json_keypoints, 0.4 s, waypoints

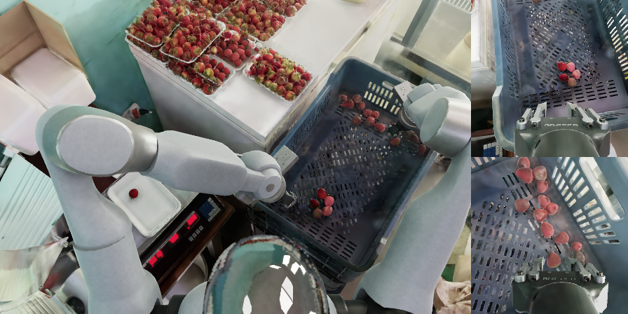R 575 -474 193, 25 -15 -96, 35 -91 23, 43. L 331 -99 294, 19 -32 -93, -74 -67 8, 38. Camera -30 22 1277, 44 2 -90, 0 -100 -2
{"right": {"points": [545.3, -456.2, 308.2, 563.7, -445.0, 186.0, 585.8, -502.3, 200.4]}, "left": {"points": [308.4, -60.4, 405.4, 309.9, -118.3, 296.3, 352.9, -79.0, 291.7]}}

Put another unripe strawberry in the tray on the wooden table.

{"right": {"points": [526.5, -451.5, 341.3, 526.5, -425.4, 219.9, 572.2, -469.2, 227.2]}, "left": {"points": [296.5, -144.9, 341.8, 296.1, -204.7, 233.8, 341.5, -168.7, 229.3]}}
